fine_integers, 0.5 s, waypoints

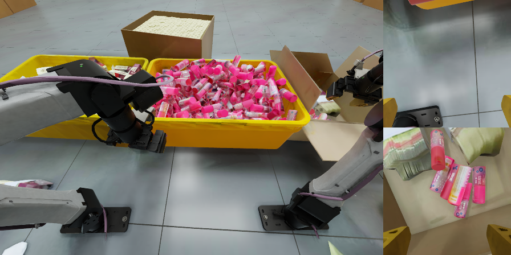R 356 -561 188, 31 -10 -94, -38 -92 -3, 70. L 162 158 183, 16 -3 -99, -18 -98 0, 94. Camera -87 13 566, 64 -1 -77, -1 -100 0
35590,-56129,18789,30058,-6067,5163,6998,16206,15768,18308,31016,-2766,2611,9387

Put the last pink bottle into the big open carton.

33454,-55588,24251,29852,-4667,6397,7041,16212,15764,18310,31014,-2766,2613,9416
